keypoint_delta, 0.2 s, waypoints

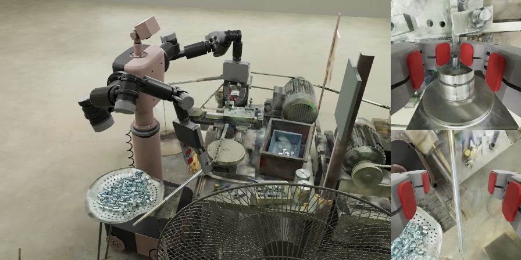R 13 1129 1337, 22 97 1, 65 -14 -75, 106. L 230 1086 1881, 1 100 1, -95 0 30, 14. Camera 1318, 0 56 83, 100 0 0

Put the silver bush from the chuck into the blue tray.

R500500500500500500500501500 L499500496504501499496501502
